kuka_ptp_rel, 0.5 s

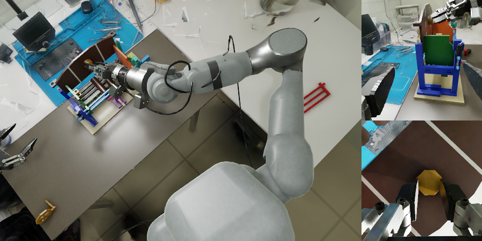R joints 26 49 -64 111 -45 -21 -37, 617 53 220, 82 49 -30, -15 69 71, 28. L joints -48 -15 104 -72 -95 -20 72, 526 330 213, 40 -90 -17, -91 -41 0, 80. Camera 98 34 1074, 22 -14 -96, -55 -84 0

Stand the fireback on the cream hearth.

R: PTP_REL {A1 -1.99, A2 0.16, A3 0.17, A4 -0.37, A5 -1.70, A6 -0.26, A7 0.44}
R: GRIP(0.0)
L: GRIP(80.4)
